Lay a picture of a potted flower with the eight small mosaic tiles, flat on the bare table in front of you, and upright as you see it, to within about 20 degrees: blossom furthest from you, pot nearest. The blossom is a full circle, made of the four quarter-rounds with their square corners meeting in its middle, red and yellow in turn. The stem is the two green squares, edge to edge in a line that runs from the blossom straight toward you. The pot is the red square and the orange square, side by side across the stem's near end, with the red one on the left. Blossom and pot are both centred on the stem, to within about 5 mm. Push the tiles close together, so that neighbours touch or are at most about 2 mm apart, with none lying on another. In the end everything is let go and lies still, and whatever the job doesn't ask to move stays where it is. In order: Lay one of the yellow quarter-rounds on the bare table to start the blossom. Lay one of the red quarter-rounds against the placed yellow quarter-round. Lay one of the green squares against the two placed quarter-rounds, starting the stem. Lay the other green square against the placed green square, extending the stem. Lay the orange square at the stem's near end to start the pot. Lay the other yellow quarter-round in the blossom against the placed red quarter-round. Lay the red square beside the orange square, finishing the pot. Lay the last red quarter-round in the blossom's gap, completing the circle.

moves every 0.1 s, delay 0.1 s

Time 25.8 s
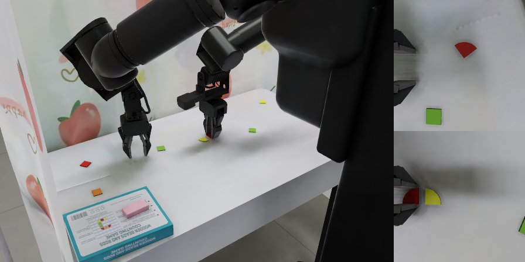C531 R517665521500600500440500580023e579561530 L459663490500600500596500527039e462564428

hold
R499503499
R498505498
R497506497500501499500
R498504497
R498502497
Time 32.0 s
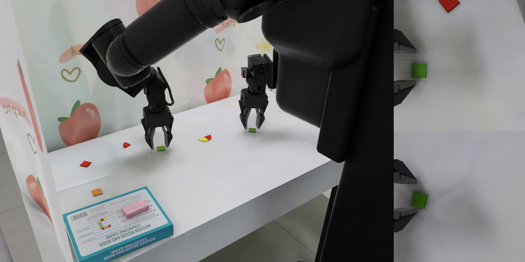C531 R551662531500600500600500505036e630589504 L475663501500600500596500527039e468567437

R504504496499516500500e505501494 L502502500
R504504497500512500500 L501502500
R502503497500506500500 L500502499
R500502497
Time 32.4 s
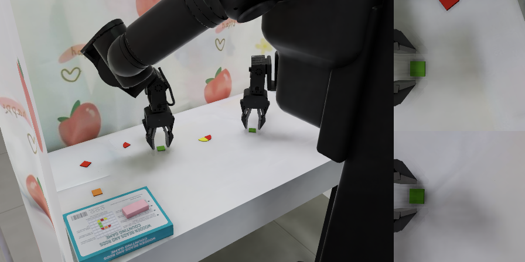C531 R553663530500600500599500487036e632590502 L475663502500600500596500527039e469567438

hold
hold
L501504501
L501506502500501500500
L502505503
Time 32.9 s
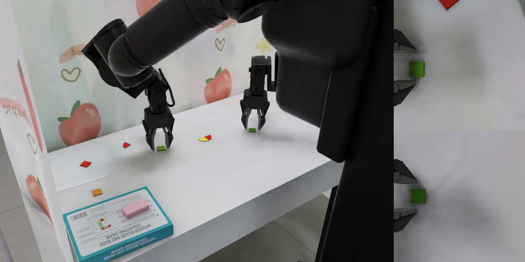C531 R552663530500600500599500487036e632590501 L476665502500600500597500526039e469567438

L501503503
L500504503
L500505502
L500503501
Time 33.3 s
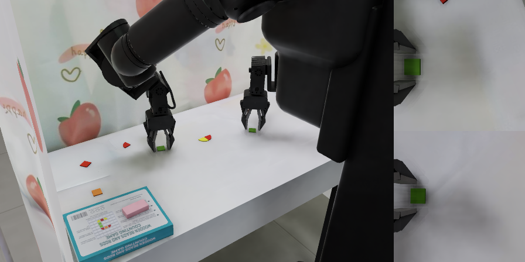C531 R552664530500600500599500487036e632590501 L476667503500600500597500526039e470568440

hold
hold
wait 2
L499499500500500500480
L499499500500500500480
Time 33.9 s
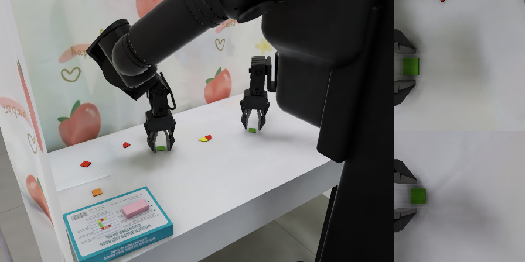C531 R552664530500600500599500487036e632590501 L476667503500600500597500526033e470568440

L500500500500500500486
hold
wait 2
L500496500500500500506
L500493500
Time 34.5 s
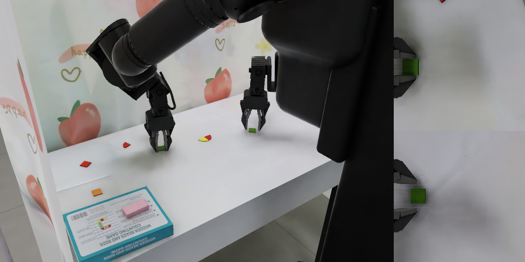C531 R552664530500600500599500487036e632590501 L476666503500600500597500526024e470567440

L499490500
L498489501
L498493501
L498497501
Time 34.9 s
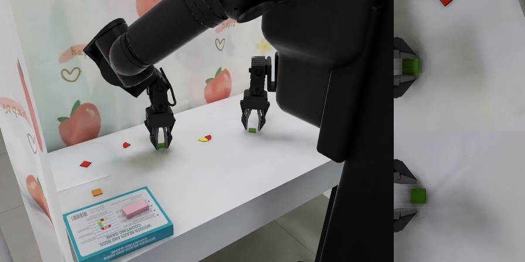C531 R552664530500600500599500487036e632590501 L476663503500600500597500526024e469567439

hold
hold
L506496502500498500500
L513493503500495500500
L523494504500493500500
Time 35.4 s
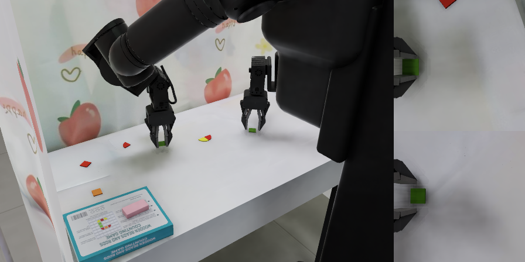C531 R552664530500600500599500487036e632590501 L478661503500600500596501529024e470568438

L529496504500493500500
L534498505501493499500
L534499505501493499500
L534501504500492499500
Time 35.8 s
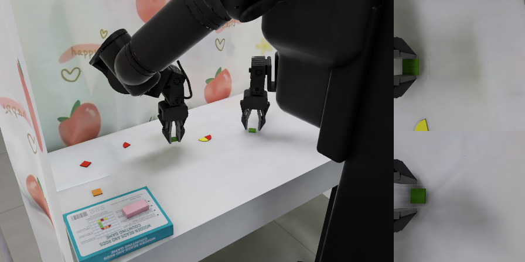C531 R552664530500600500599500487036e632590501 L489659506499600500592501540024e473573436

L534502504500492499500
L535504504500493499500
L535505504500493499500
L531505504500492499500
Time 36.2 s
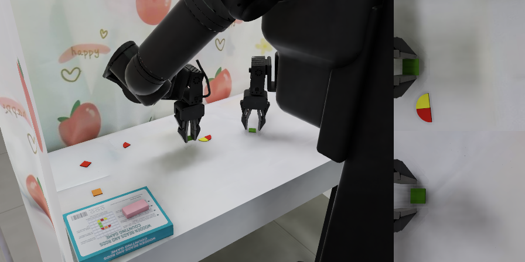C531 R552664530500600500599500487036e632590501 L501660508498600500587501550024e479578435

L527505503500492498500
L522504502500494499500
L518504502500495499500
L515504502
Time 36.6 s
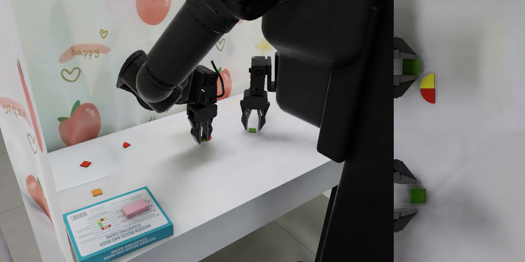C531 R552664530500600500599500487036e632590501 L510662509500600501581500558024e483581435

L512504501e501498505
L511504501e499496507
L508503502
L506502502
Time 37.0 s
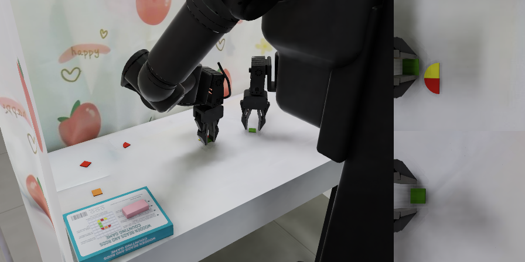C531 R552664530500600500599500487036e632590501 L514663510500600500581500559024e484581437

L506502501
L506503501
L508504501
L507504500e498495506
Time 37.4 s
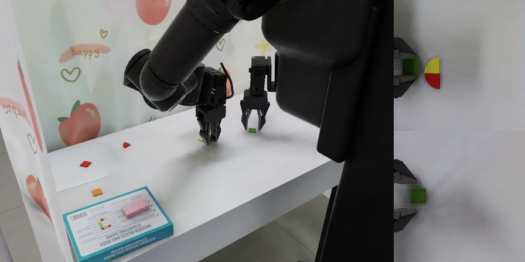C531 R552664530500600500599500487036e632590501 L516664510500600501581500559024e485581438

L506504499e496494506
L501503501
L502502501
L502501500
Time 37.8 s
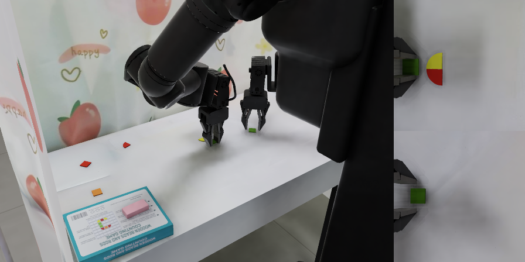C531 R552664530500600500599500487036e632590501 L518665510500600500581500559024e485580439

hold
hold
R500503501 L500503502
R500505501 L499505503500501500500
R500506501 L498504504
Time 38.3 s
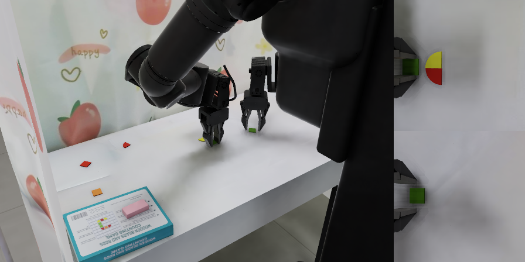C531 R553665530500600500599500486036e631590501 L518666511500600500581500559024e485580440

R499504501 L499502503
R499504502e501496509 L499501503
R499504502e501496510 L499501503e497494507
R501503503 L499500503e497494507
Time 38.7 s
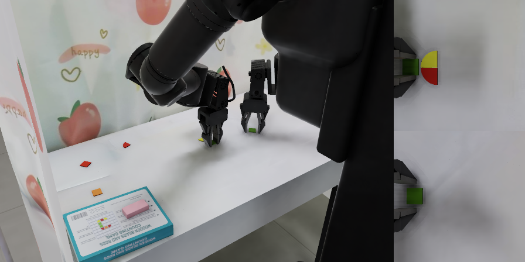C531 R553667530500600500599500486036e631590502 L517667512501600500581499558024e485579441

L498500501
hold
hold
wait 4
R500500500500501500483 L500500500500500500514
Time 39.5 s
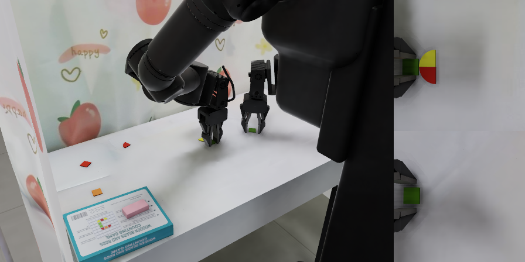C531 R553667531500600500599500487036e631589503 L517667512500600500581500558024e485578442

R500500500500501500483 L500500500500500500513
R500500499500500500489 L500500500500500500509
R500499499
hold
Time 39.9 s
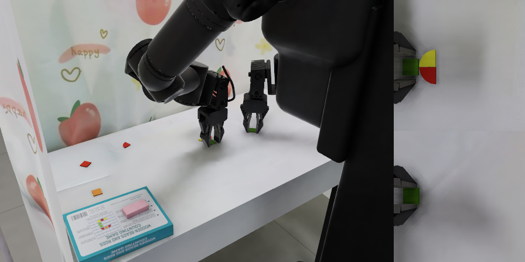C531 R553667531500600500599500486023e631589503 L517667512500600500581500558035e485578442

hold
R501500499500500500506
R500497500 L501498499
R500493501 L502495497
R500490501 L501492497
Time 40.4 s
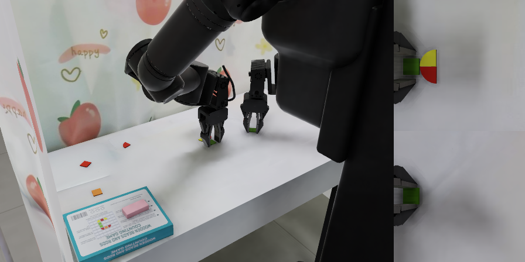C531 R553666531500600500599500486023e632589503 L517666512500600500582500558035e484578442

R500490500 L501489498
R500494500e503496507 L500493499
Re502496507 L500498500
hold
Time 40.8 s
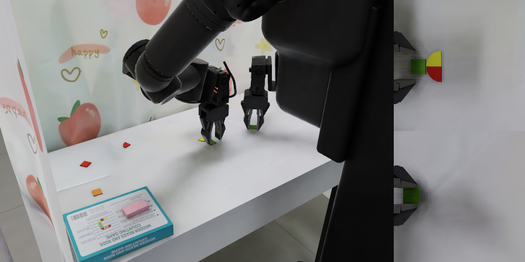C531 R553664531500600500599500486023e633589504 L517663511500600500582500558035e483578441

hold
hold
hold
hold
hold
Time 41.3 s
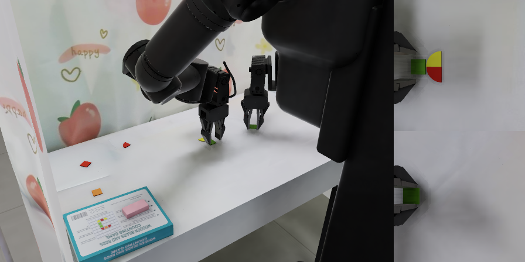C531 R553663531500600500599500486023e633588505 L518663511500600500581500558035e482578440

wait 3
R498498498500498500500 L494497495
R495496495500496500500 L488495491
R493496494500494499500 L479494484500501500500
R492497493500493499500 L475494480
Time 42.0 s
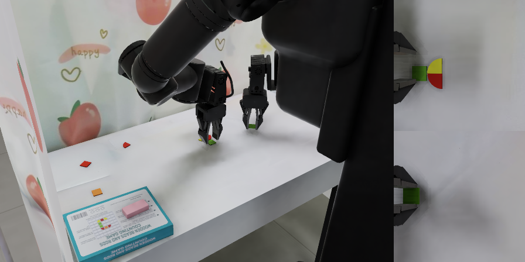C531 R551662529500600500600500491023e632588506 L513661508500600501582500557035e479577437

R489497491500493500500e494496512 L472495478
R488497489500493500500e493495513 L473496479500501500500
R487497491500492500500 L473497479
R486497490500492500500 L473497479
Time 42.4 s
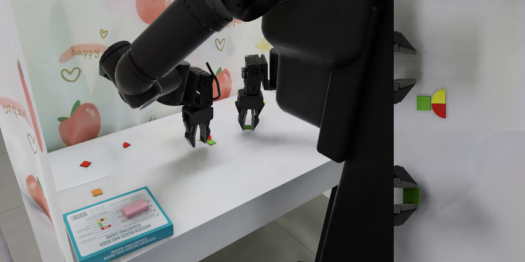C531 R546661525500600500600500502023e629587509 L502660500500600500583500556035e472575428

R486499489500493500500 L472497478
R486500489500493500500 L473497478499501500500
R486500490500492499500e487497510 L473498478
R486500490501492499500e486496511 L472497480
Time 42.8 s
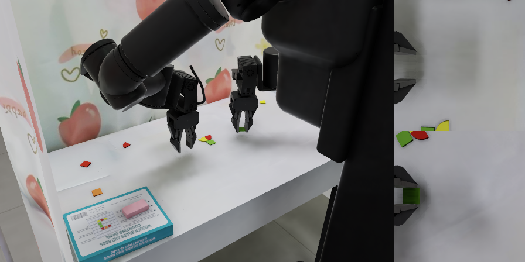C531 R540661520500600499599500512023e624587511 L492659491500600499583500556035e465571420

R486500491501493500500 L471497480
R486501489500493500500 L471498480501501500500
R486502490500493500500 L472498479
R487502491501493500500 L471498479
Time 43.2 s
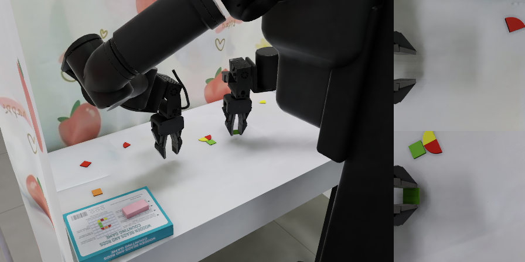C531 R535661516500600499597500522023e619587514 L481659482500600500584500555035e461566412

R489502492501492500500e487495510 L472498480500501501500
R489502492500492500500e487493512 L472499479
R491502496501493499500 L472499479
R492502495501493500500 L471499479
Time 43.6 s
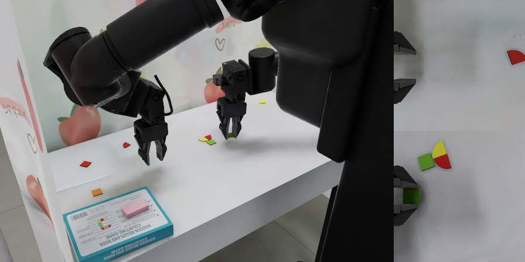C531 R531662513500600500595500532023e614585516 L470659474500600500584500554035e457562406

R492502494500492500500 L471500480
R494502496500493499500 L471500479500501500500
R493502496500493500500e489493509 L471500479
R494502496500493500500e490492511 L471500479
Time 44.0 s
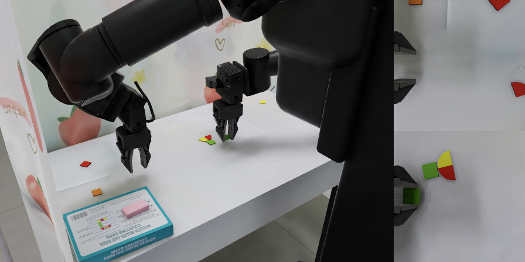C531 R528662510500600499591501542023e610584517 L459659465500600500585500553035e455557400

R496502499501493499500 L472501479
R496502498501493500500 L472502479499500500500e500496489
R495502496500492500500 L474502481e500497491
R495502497500492500500 L480503483500500500500
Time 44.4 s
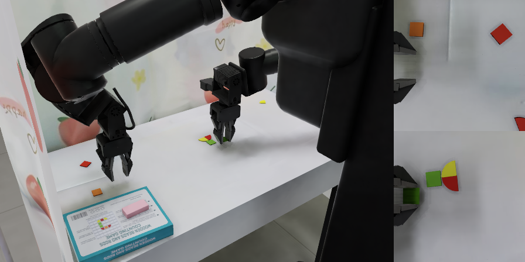C531 R526663509500600499585500552023e607582520 L448660458500600500585500552035e454555397

R494502498500494500500 L484502485
R495502497501496500500e490494506 L487502488
R495502497e491494506 L490502490500501500500
R496502498 L491502491
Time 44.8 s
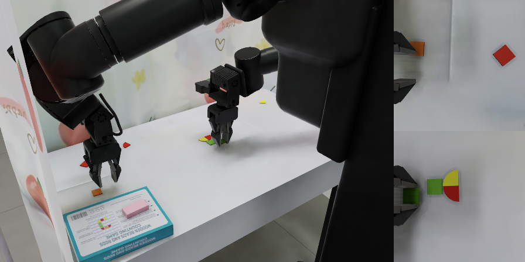C531 R524664507500600500582500557023e603581521 L442661453499600501586500552035e454553395

R496503497 L491502491
R496503497 L492502492499501499500
R497502498 L495501494
R498502499 L496500496
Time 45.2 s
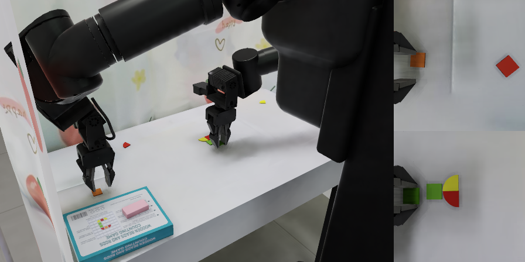C531 R523665506500600500582500557023e601580521 L439662450500600500586500551035e454553394

R498502499 L496501496
R498502499e495495505 L495501495
Re495494506 L496501496
R499501502 L496502496
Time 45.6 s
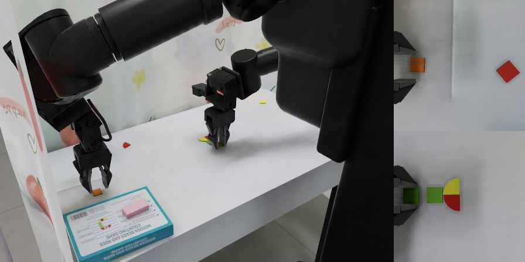C531 R522665505500600500582500557023e600580521 L437662449500600500586500551035e454552394

R499502500 L496502495
R499502499 L498501496
L499501498
hold
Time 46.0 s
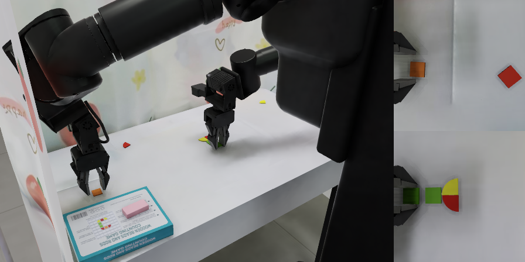C531 R522666505500600500582500557023e599579522 L436663448500600500586500551035e454552394

hold
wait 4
R499502501500499500500 L501502502500502500500
R499503502 L501505503500503500500
R499503502500499500500 L502506503
